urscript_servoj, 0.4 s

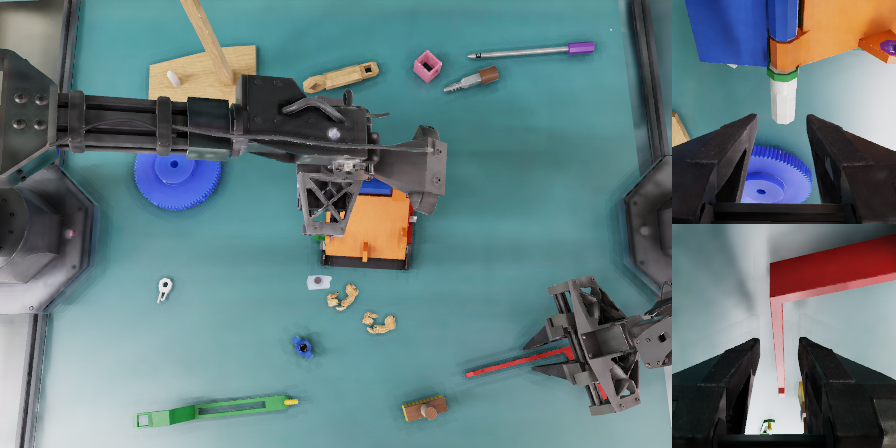R joints 44 -6 65 -69 12 -84, -157 -229 25, -16 50 -85, -97 -24 4, 21. L joints 3 26 -3 9 81 5, 58 49 102, 12 23 -97, -99 6 -11, 26. Camera -156 -7 792, 22 4 -97, 0 -100 -5
servoj([0.7722, -0.1106, 1.1370, -1.2046, 0.2025, -1.4674]) # right
rq_move(182) # right
servoj([0.0595, 0.4536, -0.0488, 0.1617, 1.4095, 0.0925]) # left
rq_move(166) # left

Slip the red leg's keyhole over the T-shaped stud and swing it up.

servoj([0.7534, -0.0498, 1.1165, -1.4823, 0.1855, -1.1973]) # right
rq_move(165) # left
